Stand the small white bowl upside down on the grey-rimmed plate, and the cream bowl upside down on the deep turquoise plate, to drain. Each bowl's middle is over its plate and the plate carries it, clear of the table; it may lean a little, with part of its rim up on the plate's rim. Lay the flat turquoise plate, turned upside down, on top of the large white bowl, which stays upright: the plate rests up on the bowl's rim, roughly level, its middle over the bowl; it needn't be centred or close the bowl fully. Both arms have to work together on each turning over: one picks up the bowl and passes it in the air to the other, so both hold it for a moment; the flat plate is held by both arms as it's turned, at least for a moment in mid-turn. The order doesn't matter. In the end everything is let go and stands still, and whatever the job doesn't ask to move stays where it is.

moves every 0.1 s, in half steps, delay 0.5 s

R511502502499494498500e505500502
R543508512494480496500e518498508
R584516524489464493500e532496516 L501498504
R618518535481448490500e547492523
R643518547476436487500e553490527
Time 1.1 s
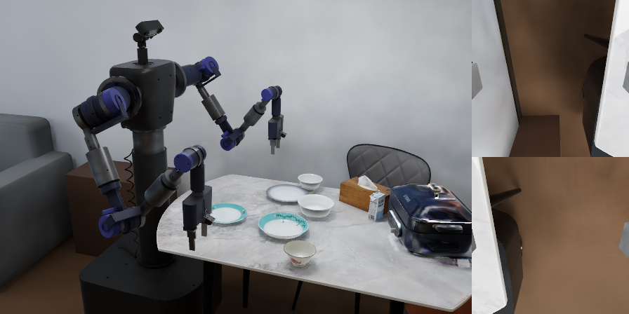C520 R466700579499600500466499406090e410683591 L551697804501600502465502406090e499684829

R658514559472428487500e558486530
R663506566465426485500e560482531
R656500570461428487500e557480528
R641494569460432489500e554478525
R619488563465442492500e546480521
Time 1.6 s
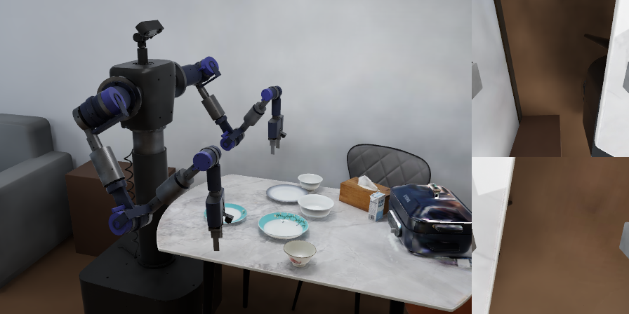C520 R491705586509599488505487401090e417682595 L551697804501600502465502406090e499684829

R586486549472458493500e536484517
R551488528482476496500e521490509
R519494510493490498500e508496504
R503496501
hold
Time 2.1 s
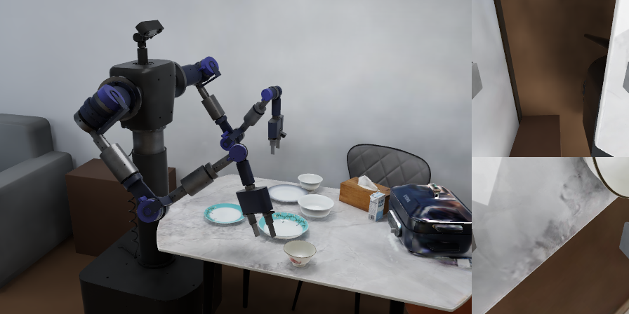C520 R530707604534589469559454434090e430678601 L551697805501600502465502406090e499684829

hold
hold
R507502489500500500460
R512506481500500500460
R512506481500500500465
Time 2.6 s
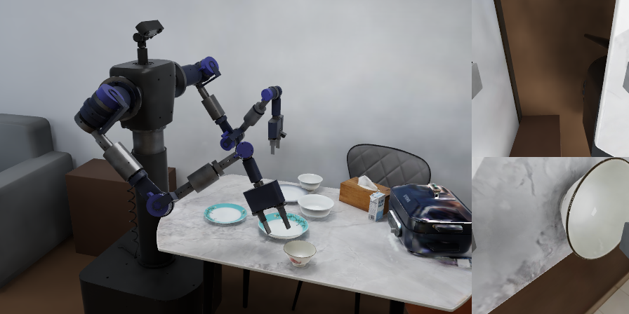C520 R537705608540585466565448445090e434676603 L551697805501600502465502406090e499684829

R513508482500502500482
R513510482500502500494
R512510485
R510512486
R508512488
R508510488
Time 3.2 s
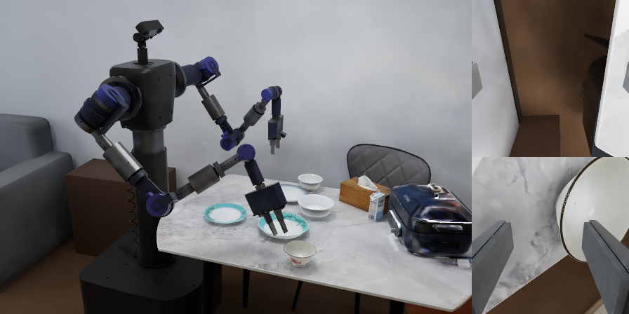C520 R539707604540585466565448445039e434676602 L551697805501600502465502406090e499684829

R507510491
R506512493
R507512495
R505510496
R503508497
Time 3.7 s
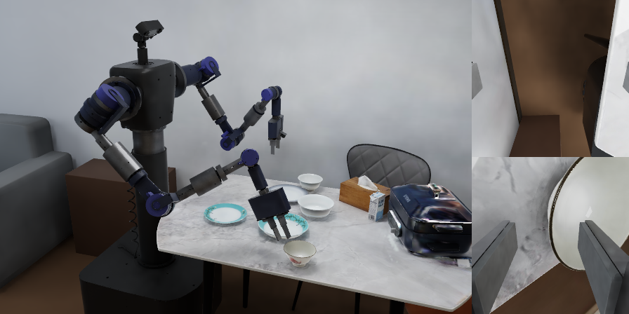C520 R542711601540585466565448445037e434675601 L551697805501600502465502406090e499684829

R503508497
R505506496
R503506497
R503506497
R503506497
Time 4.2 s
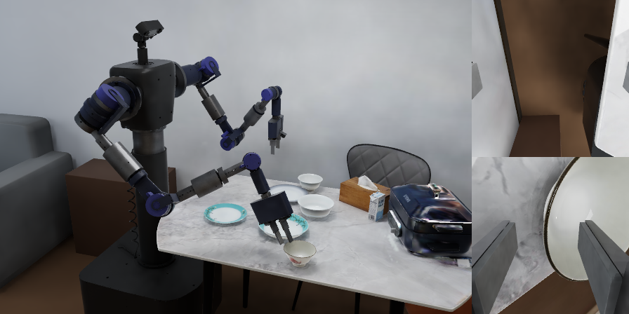C520 R544713599540585466565448445037e434675601 L551697805501600502465502406090e499684829

hold
R499502498
R502502499
R504502499
R501504497
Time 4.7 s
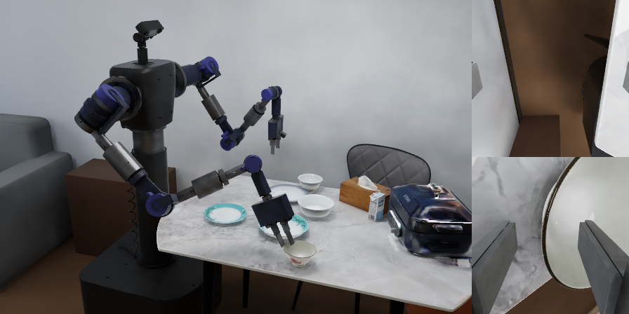C520 R545715599540585466565448444037e434675601 L551697805501600502465502406090e499684829

R501504497
R502504499
R502502499
R501502497
hold
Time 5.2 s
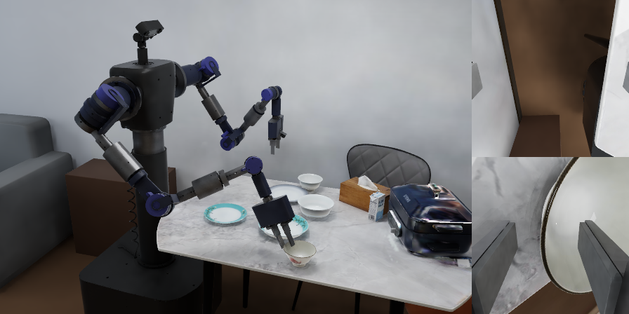C520 R545716598540585466565448444037e434675601 L551697805501600502465502406090e499684829

R502502499
R502504499
R501504497
hold
hold
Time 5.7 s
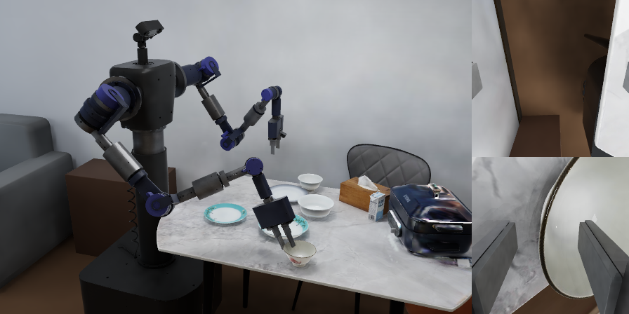C520 R546717598540585466565448444037e434675601 L551697805501600502465502406090e499684829

hold
hold
hold
R500500500500498500463
R500500500500498500463
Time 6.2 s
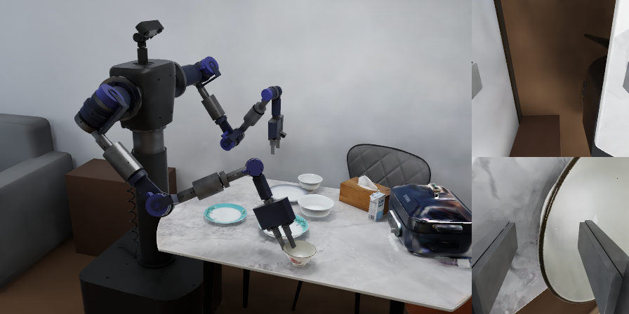C520 R546718597540585466565448444037e434675601 L551697805501600502465502406090e499684829

R500500500500500500482
R500500500500500500494
R500500500500500500494
R500500500500500500494
R500492500
R500482500
R502464499
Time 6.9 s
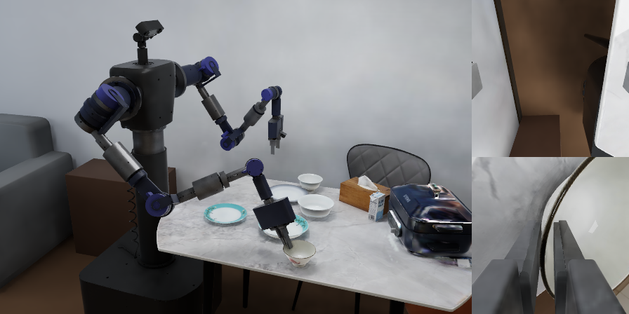C520 R546718597540585467565448445007e434675601 L551697805501600502465502406090e499684829

R502450499
R502440499
R502432499
R502458499
R502488499
R500500500
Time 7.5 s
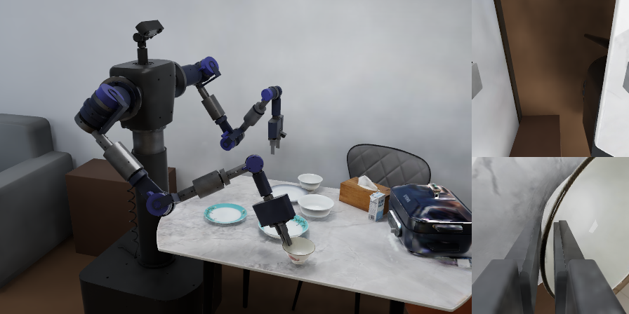C520 R545712598539586467566448445007e436674600 L551697805501600502465502406090e499684829

hold
hold
hold
R501500508504502499494e501500502
R506498528518506496494e502500506
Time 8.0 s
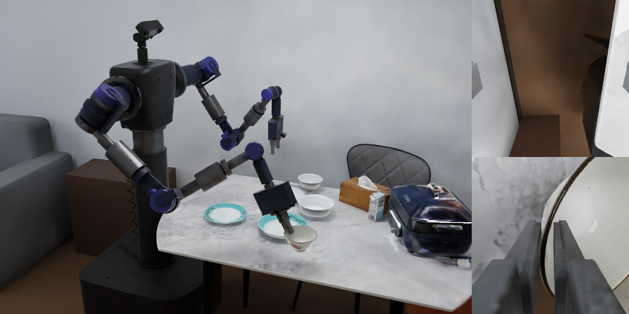C520 R546702597540585466565448445007e439671600 L551697805501600502465502406090e499684829

R511492553535512491494e504498511
R516482577551520488494e506498517
R521466597565524486494e508498521
R523446609577526489494e508496523
R522422611584528490494e508496523
R521400608589528493494e506496523
R518378596592528496494e507496525
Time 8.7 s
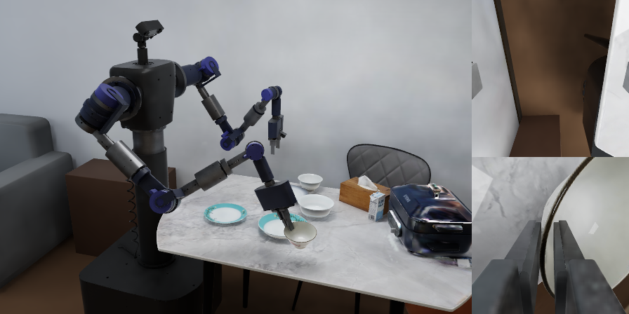C520 R548700608543589484555460427007e440671602 L551697805501600502465502406090e499684829

R512364579591524498494e506496523
R506358557588520502494e506496521
R500360534582516504494e507496519
R495368517572510503494e504496518
R491390505559508504494e505496513
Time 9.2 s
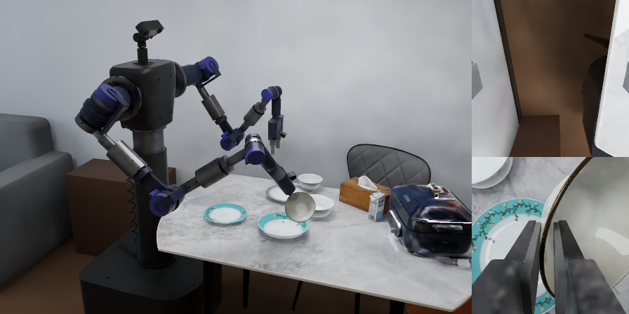C520 R554677637553574540529528409007e442670607 L551697805501600502465502406090e499684829

R490418497544504503494e502498510
R494454496524502502494e502498506
R499484498509500501494e501500502
hold
hold
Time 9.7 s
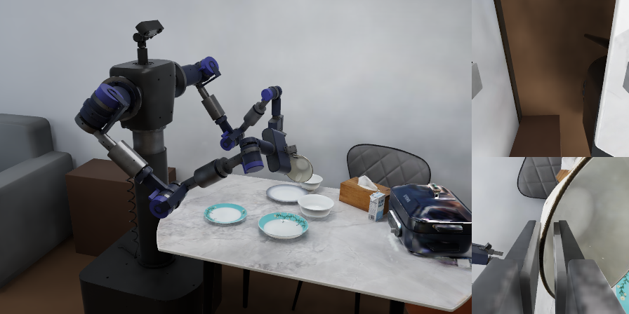C520 R554641645560533573516584448007e443669612 L551697805501600502465502406090e499684829

hold
hold
L503500490498502501500e501500497
L513504467491506499500e503498490
L523508436484510497500e504498482
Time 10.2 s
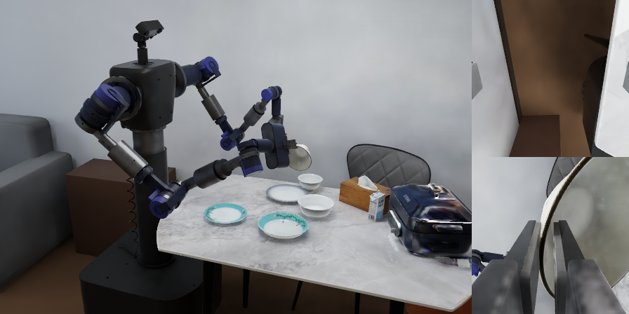C520 R553636645560526576514589458007e444669613 L551697805501600502465502406090e500683829

L530510403478514498500e507496472
L536506374469518497500e508494463
L537500346461522497500e509492456
L535490323454522498500e510490452
L528474306450520497500e511488449
L521458296446518499500e511486445
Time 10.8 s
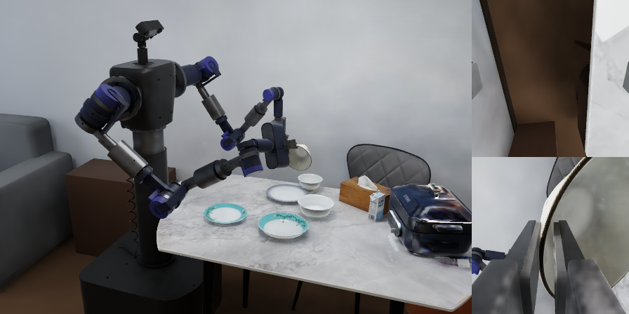C520 R553636645560526576514590458007e444669613 L556699788503599488457490410090e501683824

L512440291442516500500e511482443
L506420291441514503500e510480441
L501406301442510504500e512478440
L498394317443506506500e508476442
L499388336446504509500e507476444
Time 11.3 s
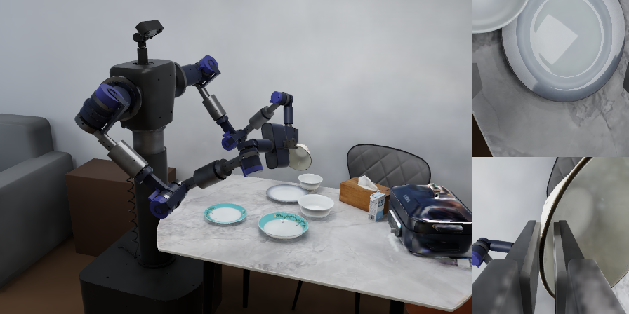C520 R553636645560526576514589458007e444669613 L564694743499586449442458430090e503680812

L500384357449500512500e508474448
L502388378454498513500e504476454
L505400398460496513500e504478458
L508414418468496512500e502480465
L508432440474496510500e502484471
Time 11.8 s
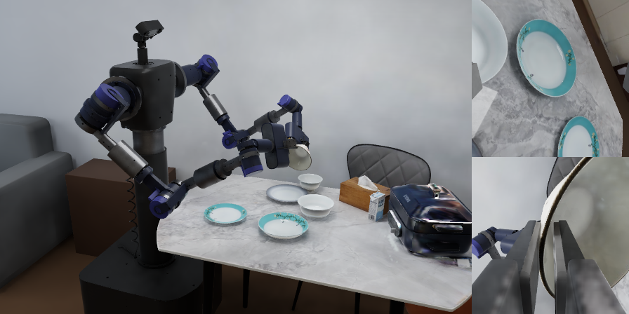C520 R553636645560526576514589458007e444669613 L565669691490546412441426468090e505675797

L506450457482496509500e499490481
L504472477491498505500e500494489
L502488493e500498496
hold
hold
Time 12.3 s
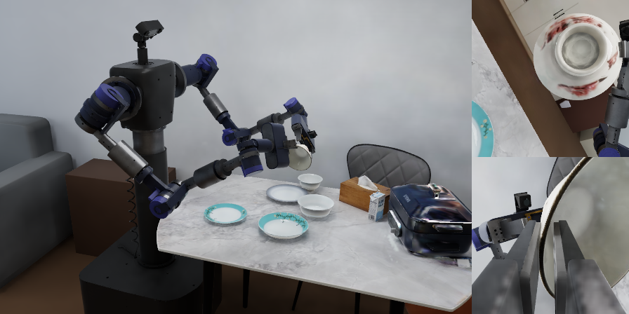C520 R553636645560526576514590458007e444669613 L566644665491511401451413495090e507670787

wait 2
L495502493500502500474
L491504488498502501474
L491504488498502501492
L494506489501504502500e512496510
L495504493e516496515
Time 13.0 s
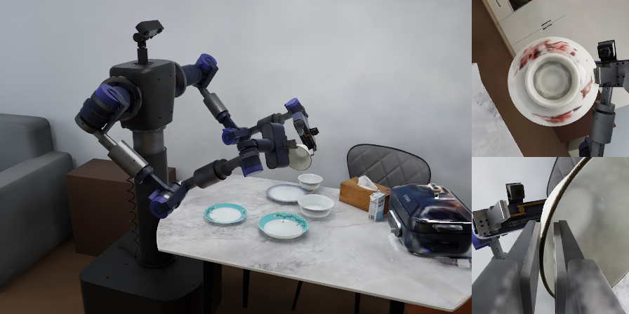C520 R553636645560526576514590458007e444669613 L567640662491507401453412498090e507668785

L496502495
L495504493
L495502491
L497502492
L497502492e510498511
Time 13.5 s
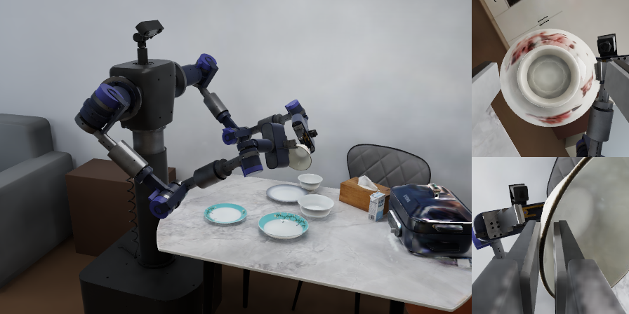C520 R553636645560526576514590458007e444669613 L565641659488507401454411499065e507668785

L496502495e512498515
hold
L499502498
L499500496
L498500494
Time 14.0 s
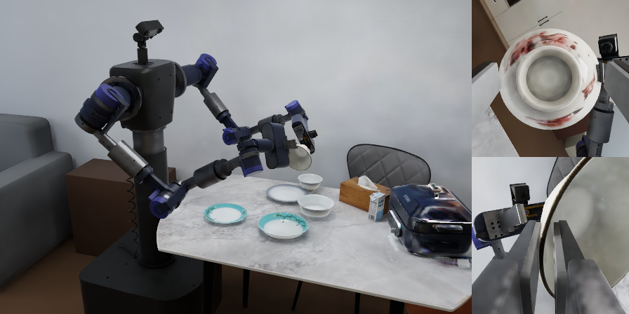C520 R553636645560526576514590458007e444669613 L563641656488507401453412500065e508667785

L499502496e510498509
L497502497e511498513
L497502497
L499502496
hold
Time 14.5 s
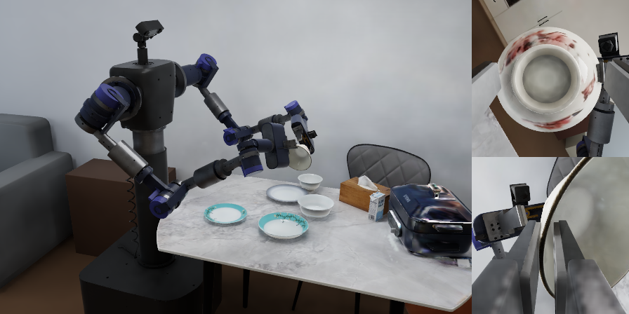C520 R553636645560526576514590458007e444669613 L563642656488507401453412500065e509667787

L499502498
L499502496
L497502497
L497502497e510498509
L499500496e513496512
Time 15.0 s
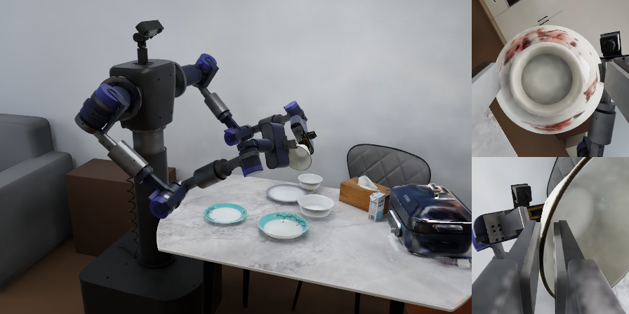C520 R553636645560526576514590458007e444669613 L563642655489507401453411499065e510667788

L502500499500500500460
L500500500500500500460
L498500501498502501460
L500500500500500500460
L500500500500500500460
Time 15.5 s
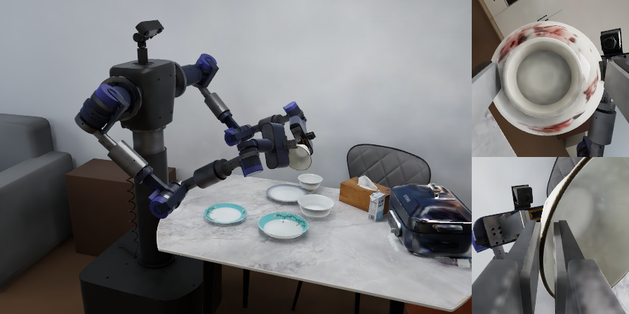C520 R553636645560526576514590458007e444669613 L562642654488506401453412500065e511667788

hold
hold
hold
hold
R500500500500500500526
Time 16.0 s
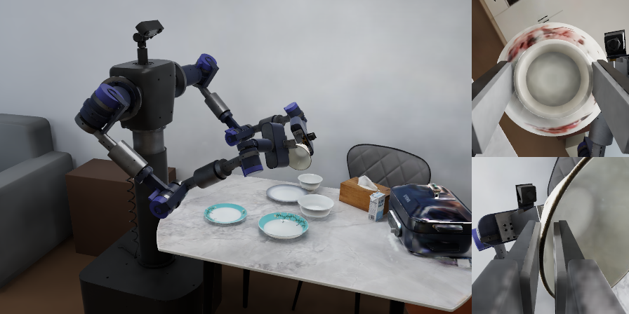C520 R553635645560526576515589458007e444669613 L562643654488507401453412500047e511667789

R500500500500500500526
R500500500500500500513
hold
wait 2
R493498492
R485494482
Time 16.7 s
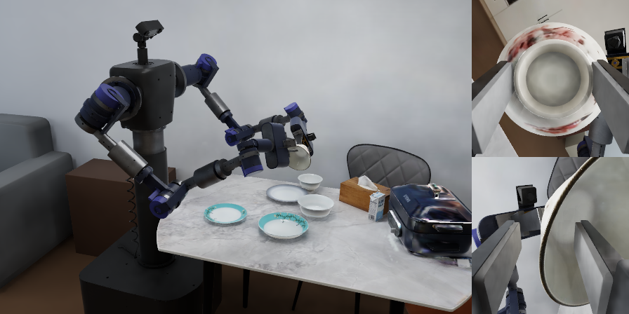C520 R553635645560526576515589458032e444669613 L562643654488507401454411500047e511667789

R483494478
R483494478
R483494478
R485494482
R472472465500500500540
R459452447500500500540
R455446442499502498538
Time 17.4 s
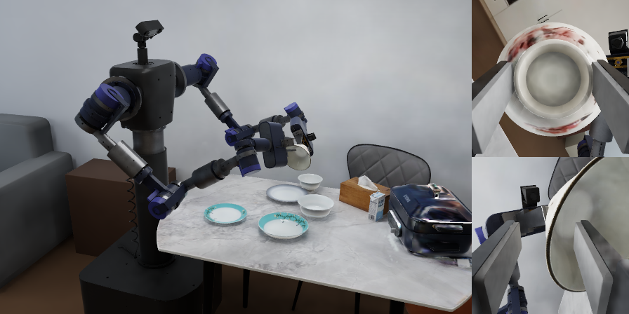C520 R550633641560525576515589458032e443669610 L562643654488507401454411500047e511667789

R455444442500502500518
R475468467
R497492491
hold
hold
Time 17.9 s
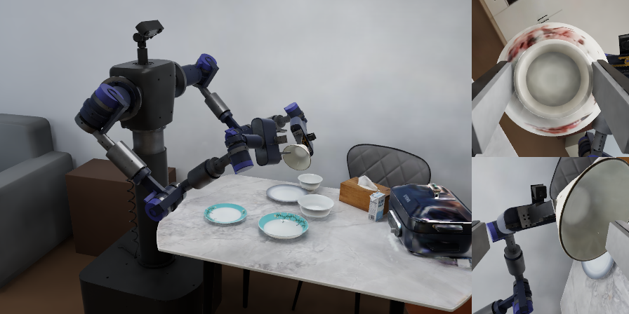C520 R541625631560525576515590458086e443667605 L562643654488507401454411500047e511667789

hold
L487518488507504495490e502496493
L452564456523512481490e501482474
L414620429541524461490e501468451
L400660431556534445490e500452432
L411680454567538433490e497442422
L442674487569540427490e492436422
